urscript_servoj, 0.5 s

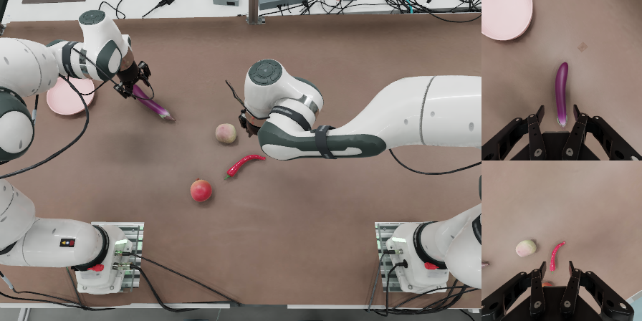R joints 43 17 16 -111 -5 127 102, 318 -3 195, -1 1 -100, -66 -76 0, 55. L joints -2 18 -7 -122 1 139 -61, 558 434 113, -1 1 -100, 77 -64 -1, 68. Camera -28 31 1059, 30 3 -95, -1 -100 -3
servoj([0.7541, 0.2889, 0.2778, -1.9384, -0.0862, 2.2222, 1.7761]) # right
rq_move(97) # right
servoj([-0.0285, 0.3146, -0.1244, -2.1368, 0.0140, 2.4197, -1.0561]) # left
rq_move(62) # left

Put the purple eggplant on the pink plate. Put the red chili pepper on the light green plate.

servoj([0.8776, 0.5421, 0.2496, -1.7863, -0.1754, 2.3092, 2.0294]) # right
rq_move(99) # right
servoj([-0.0404, 0.3283, -0.1146, -2.1475, 0.0048, 2.4559, -1.0735]) # left
rq_move(60) # left
